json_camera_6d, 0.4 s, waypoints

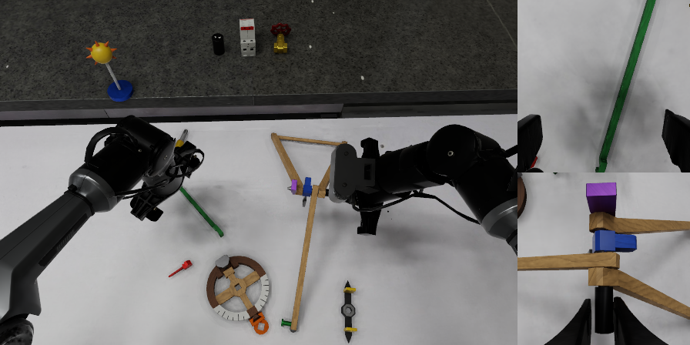R 136 35 605, -46 22 86, 13 -94 31, 12. L -167 34 659, -11 31 94, 53 -78 32, 84. Camera 710, 0 -48 -88
{"right": {"position": [0.136, 0.035, 0.605], "rotation": [-0.877, -0.249, -0.411, 0.125, -0.944, 0.305], "gripper": 0.012}, "left": {"position": [-0.167, 0.034, 0.659], "rotation": [-0.840, -0.536, 0.080, 0.531, -0.784, 0.323], "gripper": 0.084}}

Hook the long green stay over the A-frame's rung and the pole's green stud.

{"right": {"position": [0.126, -0.025, 0.565], "rotation": [-0.866, -0.332, -0.374, 0.266, -0.939, 0.216], "gripper": 0.000}, "left": {"position": [-0.167, 0.034, 0.659], "rotation": [-0.841, -0.536, 0.079, 0.530, -0.784, 0.323], "gripper": 0.084}}
